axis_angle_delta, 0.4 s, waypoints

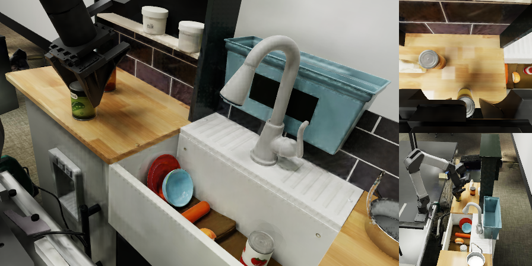R 231 143 192, 41 -3 -91, -1 -100 3, 70. Camera -26 -315 442, 69 50 -52, 65 -74 15

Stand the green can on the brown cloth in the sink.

position: 0.2 0.3 0.0; rotation: 0.87 -0.14 0.47 1.0; gripper: 7.0
